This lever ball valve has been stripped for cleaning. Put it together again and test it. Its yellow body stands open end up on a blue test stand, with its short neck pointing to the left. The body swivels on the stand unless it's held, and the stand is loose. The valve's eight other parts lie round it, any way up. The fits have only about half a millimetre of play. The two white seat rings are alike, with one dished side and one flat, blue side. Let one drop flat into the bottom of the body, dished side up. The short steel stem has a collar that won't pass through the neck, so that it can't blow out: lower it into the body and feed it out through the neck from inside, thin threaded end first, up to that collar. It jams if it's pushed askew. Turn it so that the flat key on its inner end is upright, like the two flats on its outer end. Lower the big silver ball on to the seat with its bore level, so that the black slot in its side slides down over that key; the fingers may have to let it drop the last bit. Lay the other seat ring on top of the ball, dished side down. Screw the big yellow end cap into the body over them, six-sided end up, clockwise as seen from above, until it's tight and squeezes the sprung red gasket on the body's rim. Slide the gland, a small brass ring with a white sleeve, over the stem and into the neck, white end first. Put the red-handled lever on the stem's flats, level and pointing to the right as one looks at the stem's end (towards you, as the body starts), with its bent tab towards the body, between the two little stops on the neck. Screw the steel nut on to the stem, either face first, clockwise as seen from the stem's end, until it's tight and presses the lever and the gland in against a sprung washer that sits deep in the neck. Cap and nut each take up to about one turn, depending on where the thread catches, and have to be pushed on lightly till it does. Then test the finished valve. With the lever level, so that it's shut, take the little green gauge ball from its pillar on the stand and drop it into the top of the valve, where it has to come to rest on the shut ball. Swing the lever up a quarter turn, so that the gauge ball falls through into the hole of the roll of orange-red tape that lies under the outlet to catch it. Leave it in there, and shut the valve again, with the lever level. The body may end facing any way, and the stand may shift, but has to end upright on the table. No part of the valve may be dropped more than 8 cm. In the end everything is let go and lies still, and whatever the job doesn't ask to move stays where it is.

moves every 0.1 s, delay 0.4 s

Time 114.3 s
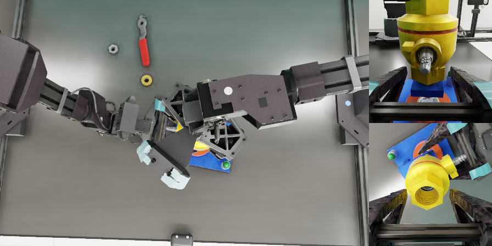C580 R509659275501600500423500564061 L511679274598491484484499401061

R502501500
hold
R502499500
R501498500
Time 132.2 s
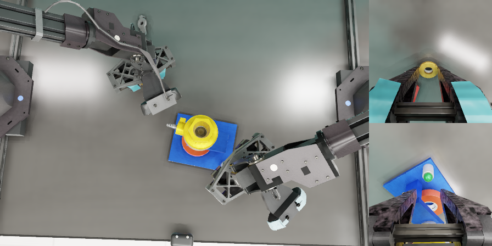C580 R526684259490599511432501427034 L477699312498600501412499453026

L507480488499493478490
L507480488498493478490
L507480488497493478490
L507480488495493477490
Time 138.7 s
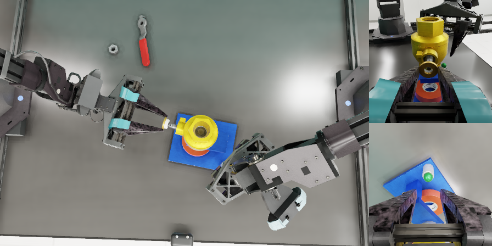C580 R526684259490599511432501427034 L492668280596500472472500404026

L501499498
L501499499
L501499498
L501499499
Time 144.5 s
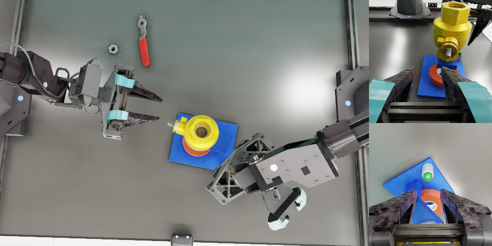C580 R526684259490599511432501427034 L489671290598519490491492401036

L489513529488484514491
L490512527487484513495
L492510525487484511500
L493508524486484510500
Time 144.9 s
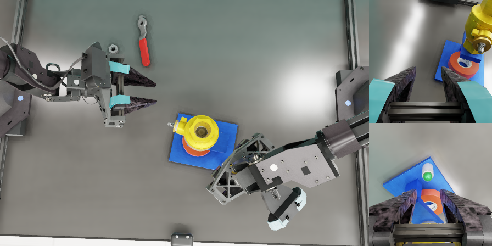C580 R526684259490599511432501427034 L485676300593536505512483402032

L494507524485484510500
L495506524484485509500
L494507523484485508500
L495506522484485507500
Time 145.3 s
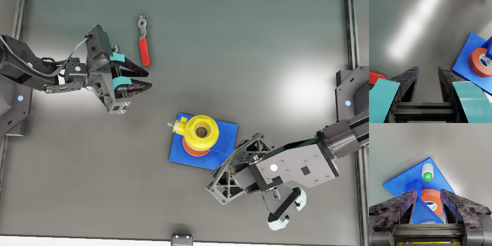C580 R526684259490599511432501427034 L482680309584552516534472410027

L496506522484485507500
L495506521483486507500
L495506521483486506500
L495506520482486505500
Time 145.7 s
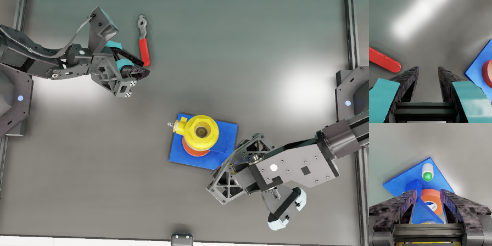C580 R526684259490599511432501427034 L479683317574564520554461425027

L496506520482486504500
L496507519482486504500
L495509519482487504500
L495510519481487504500
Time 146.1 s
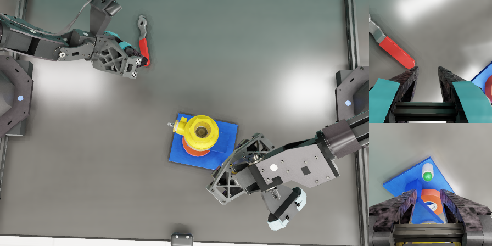C580 R526684259490599511432501427034 L477685324565574518569452446027

L495510518481487503500
L498507512487492502500
L499506510488493501500
L499506509488493501500
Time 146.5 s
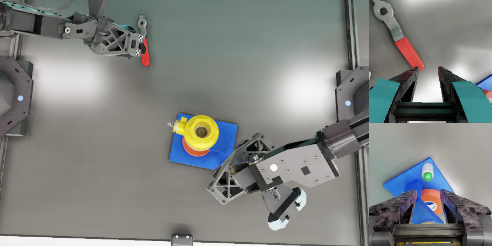C580 R526684259490599511432501427034 L475687331559580512579446470027

L497506511488493501500
L498504509492495501500
L499504506493496500500
L500505505493496500500
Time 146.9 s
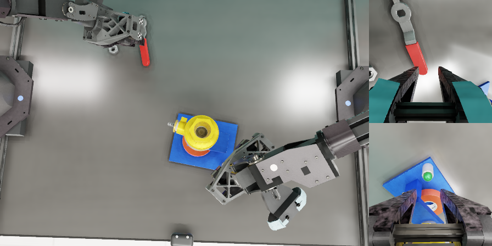C580 R526684259490599511432501427034 L474689335557582505582444487027

L499505507491495500500
L499505509491495500500
L499504508492496500500
L500503505495497500500
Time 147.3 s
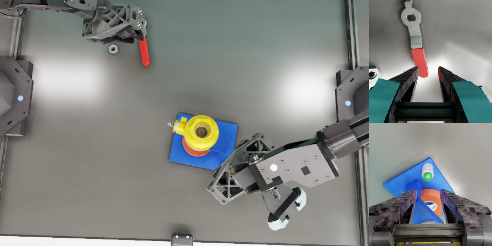C580 R526684259490599511432501427034 L473690337557582501582443499027

L500502502
L501502500
L501502500
L501502500
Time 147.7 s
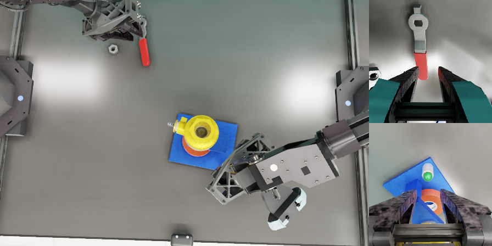C580 R526684259490599511432501427034 L473691340557582497582444508027

L501502500
hold
hold
hold
hold
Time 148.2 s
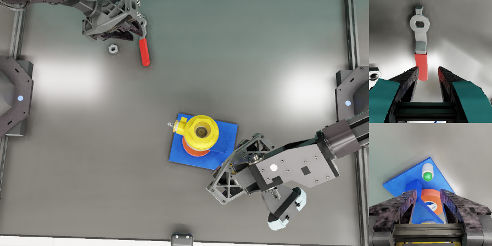C580 R526684259490599511432501427034 L473691340557582497582444509027

hold
L502508499
L504515497
L504513497
L503512496
L503512496
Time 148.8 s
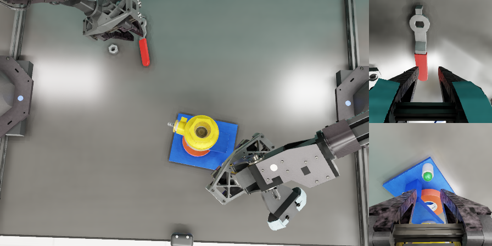C580 R526684259490599511432501427034 L473692340557582497582444509027

L503512495499500500500
L503509495
L502508496
L503508496
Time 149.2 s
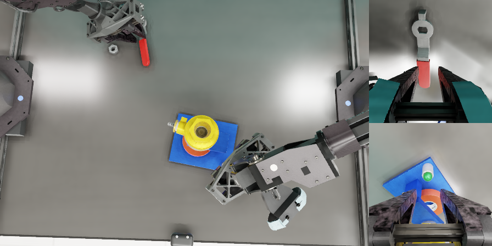C580 R526684259490599511432501427034 L475696340557582497582444509027

L503508496
L503508496
L503505496
L502503496
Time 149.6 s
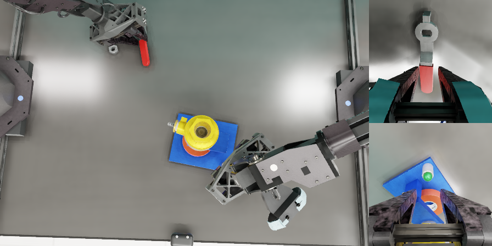C580 R526684259490599511432501427034 L475700340557582497582444510027

L500503496
L500502496
L500502495
L500502495
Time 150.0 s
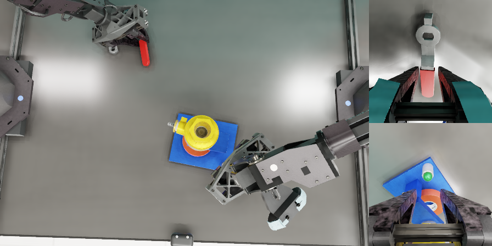C580 R526684259490599511432501427034 L476701340557582497582443511027

L499503496
L499503496
L499503496
L499503496
L499502496
L499502496
L499502496
L499502496
L499502496
L499502496
L499502496
L499502496
L499502497
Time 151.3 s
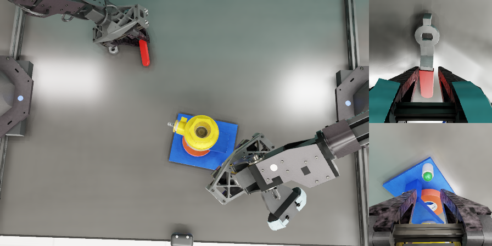C580 R526684259490599511432501427034 L476701340557582498582443510027

L499502497
L499502497
L499502497
L499502497
L499502497
L498502495
L497502493
L497502493
L496503494
L497502495
L496502495
L496502495
L496502495
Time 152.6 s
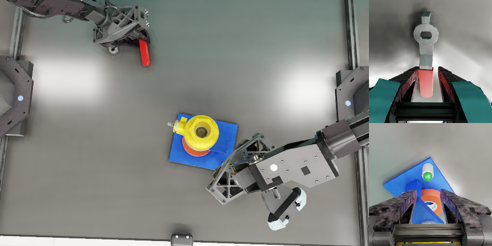C580 R526684259490599511432501427034 L477701340558582498581443510027

L497502496
L496502495
L496502495
L496502495
L496502495
L496502495
L496502495
L496502495
L496502495
L494502495
L492501494
L493501495
L494501496
L495501496
L494501496
L495501496
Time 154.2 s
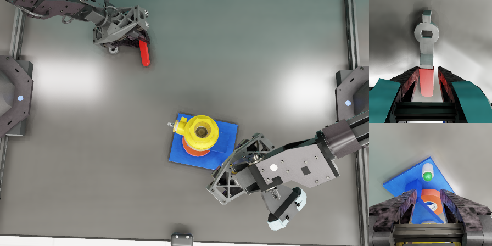C580 R526684259490599511432501427034 L476701339558582497581443510026

L495501496
L495501496
L496501497
L497501498
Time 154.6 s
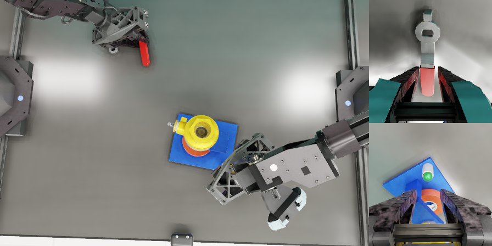C580 R526684259490599511432501427034 L476701339558582497581443510026

L497501498
L497501498
L498501499
L498501499
hold
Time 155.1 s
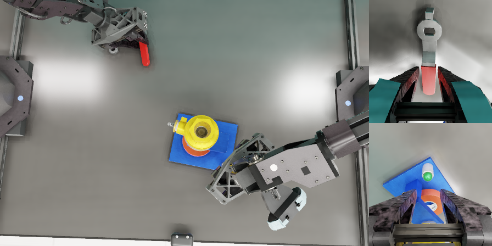C580 R526684259490599511432501427034 L475701338557582497582443510026

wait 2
L499501500500500500483
L499501500500500500483
L500500501500500500490
L501499501500500500491
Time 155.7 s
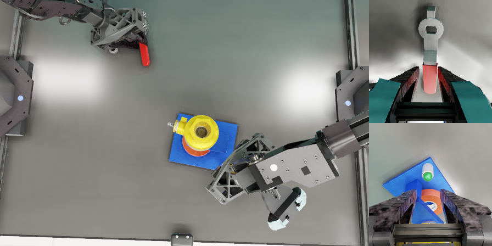C580 R526684259490599511432501427034 L475701338557582497582443510026

L501499501500500500491
L500488501
L501475501
L504472491508502499490
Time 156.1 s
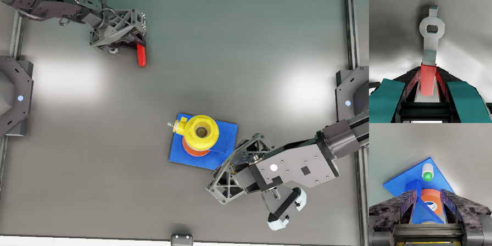C580 R526684259490599511432501427034 L474701338557582496582444510019

L508473481517506499490
L510478470522508497490
L510479467523509495490
L509479468521508491490
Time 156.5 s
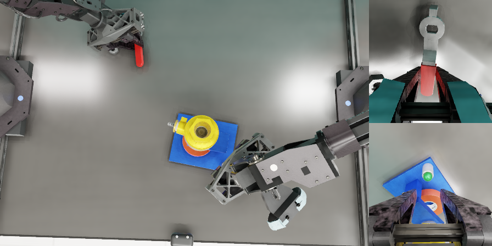C580 R526684259490599511432501427034 L473698336555584497583446510019

L509478469519507488490
L510478468516508485490
L511477466516511482490
L511477464513513480490
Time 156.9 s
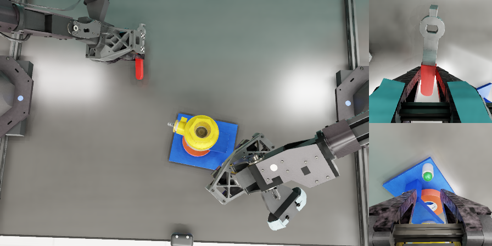C580 R526684259490599511432501427034 L475693324558581511582444487019

L511477464510513479490
L511477465505512479490
L511478464502512479490
L510480464498512479490
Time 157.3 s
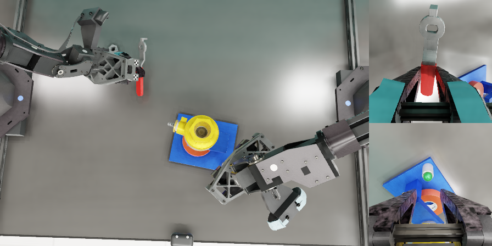C580 R526684259490599511432501427034 L477688312572568516569434470019

L509483464496513480490
L508483466493513482490
L507484467491513484490
L506485468489513485490
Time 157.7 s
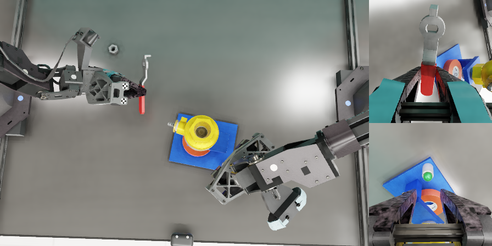C580 R526684259490599511432501427034 L479682299587549506547421461019

L506486468487513486490
L506486469486513487490
L505486471485512489490
L505489481490509492490
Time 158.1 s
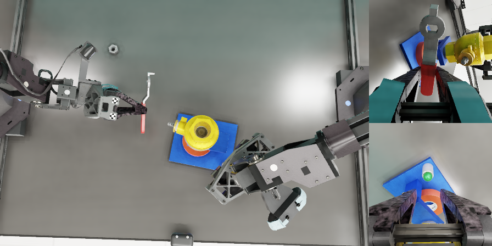C580 R526684259490599511432501427034 L481677287594531488526410466019

L506488484491508493490
L508488485490507493490
L508488487490506493490
L507489492493504494490
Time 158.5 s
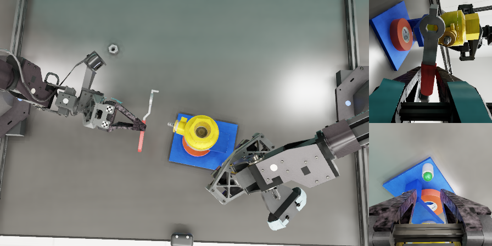C580 R526684259490599511432501427034 L481675278594519471513403479019

L507490494494504494490
L507490495494503495490
L508489495493503495490
L507489495493503495490
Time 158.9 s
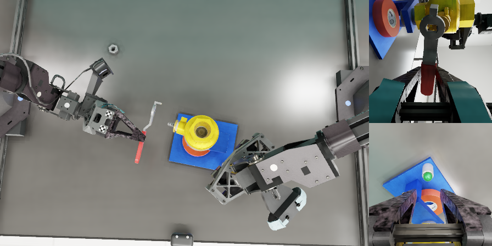C580 R526684259490599511432501427034 L481673272592512461508401488019

L507489495493503495490
L507490497495503495490
L507491499497501495490
L507492502498500496490
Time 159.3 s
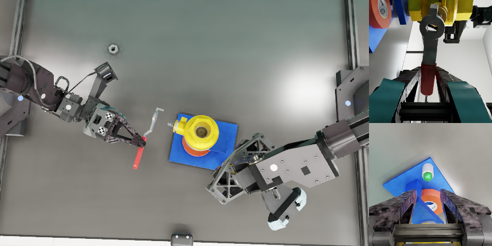C580 R526684259490599511432501427034 L481672269589507456505400495019

L507493503498499497490
L507493504499499497490
L506493504499498497490
L506493505499498497490
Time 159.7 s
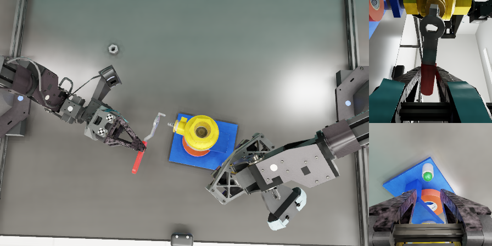C580 R526684259490599511432501427034 L482672267588503452503400499019

L505495503
L503496503
L502498502
hold
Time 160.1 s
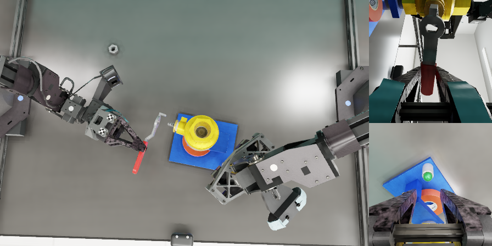C580 R526684259490599511432501427034 L482671267588502453502400500019

hold
hold
hold
L502500499502500501490
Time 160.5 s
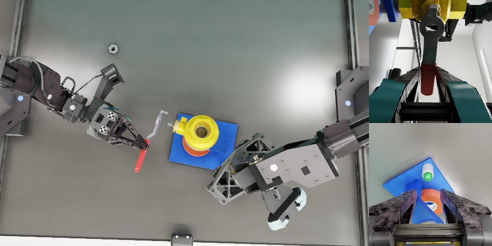C580 R526684259490599511432501427034 L483670268588501453501400500019

L504500498503501502490
L506498498504501502490
L507496498505501502490
L507495498505501502490
L507495498505501502490
L505495498504500500490
L502495498
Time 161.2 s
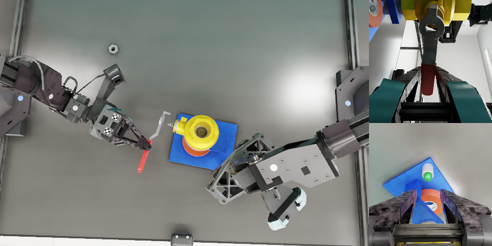C580 R526684259490599511432501427034 L485671268588506453505400496019

L501495498
L500495498
L500495498
L500494498
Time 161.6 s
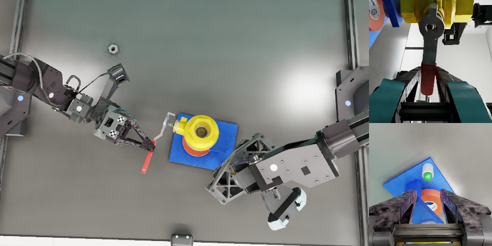C580 R526684259490599511432501427034 L487671268588510454507401492019

L500496498
L500498498
hold
hold
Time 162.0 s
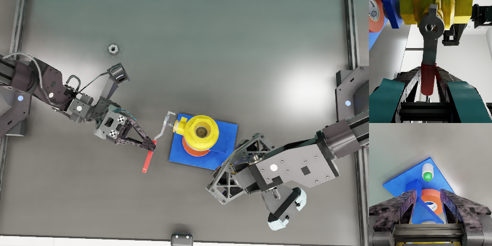C580 R526684259490599511432501427034 L487670268588509454506401491019

hold
hold
hold
L501500500498500501490
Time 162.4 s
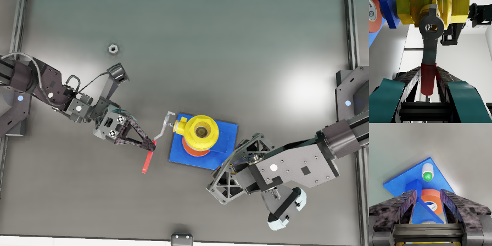C580 R526684259490599511432501427034 L487670267588509453506401491019

L501500499495499501490
L501500499494499502490
L501501499493499502490
L501503500496499502490
L501504500
L500505500
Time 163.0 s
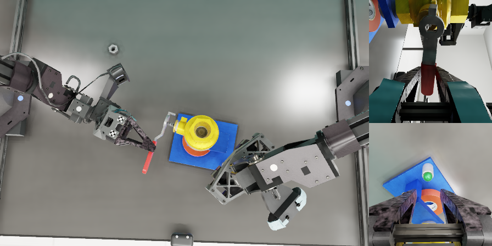C580 R526684259490599511432501427034 L487669267588508454506400495019

L500506500
L500505500
L500505500
L500503500
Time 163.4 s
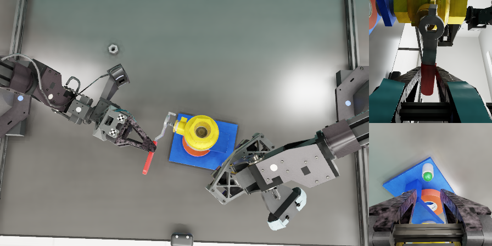C580 R526684259490599511432501427034 L487669267589507454506400498019

hold
hold
hold
hold
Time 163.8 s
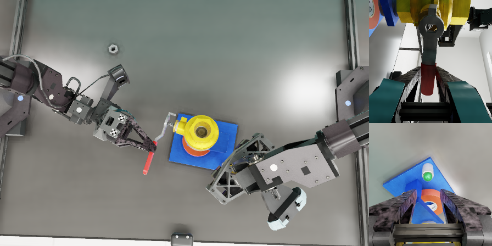C580 R526684259490599511432501427034 L487670267589508454507400498019

L500500499499500500490
L501500499
hold
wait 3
L502500499499500500490
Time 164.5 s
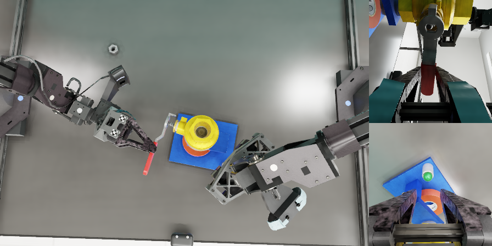C580 R526684259490599511432501427034 L487670267589507454508400499019

L503501499
L504500499
L504500499
L504501499
L505500499
L504500500
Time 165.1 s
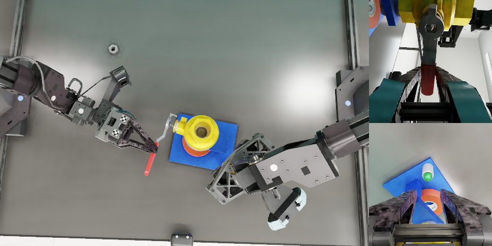C580 R526684259490599511432501427034 L488670266589507454508400500019

hold
hold
hold
hold
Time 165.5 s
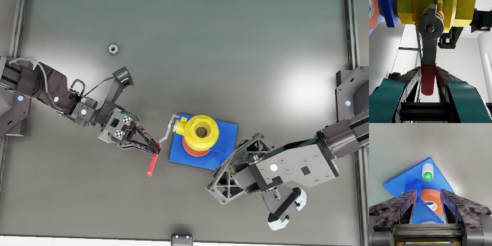C580 R526684259490599511432501427034 L490670266589507454508400500019

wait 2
L501500500
L503500499
L503500498
L504500499
L504500499501500500490
L505500499
L503500499
